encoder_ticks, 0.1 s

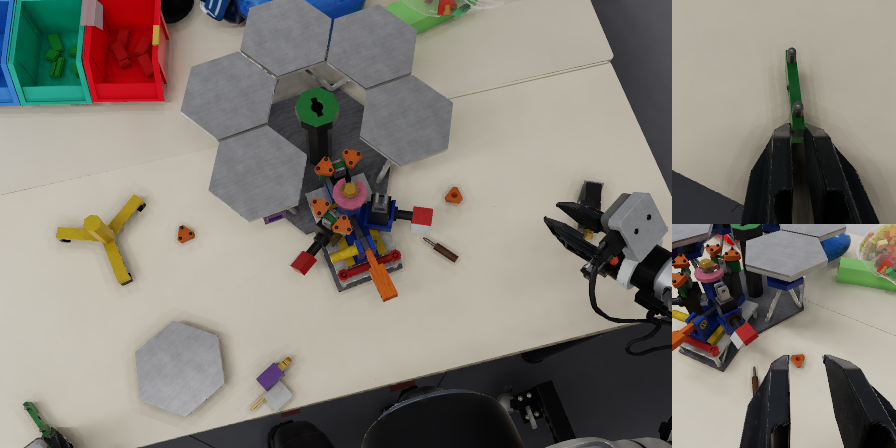R joints 2 -60 -49 -29 54 64 42, 267 -228 207, 77 51 -39, 55 -84 0, 19. L joints 25 36 37 1 -41 21 -15, 173 427 10, 78 36 -51, 42 -91 -1, 6. Camera 83 70 929, 30 -7 -95, -22 -98 0
2071,1363,1487,1717,2666,2771,2528,19,2330,2456,2472,2054,1576,2292,1881,6

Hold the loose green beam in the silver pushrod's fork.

2071,1363,1487,1717,2666,2771,2528,19,2327,2454,2472,2050,1575,2294,1884,0
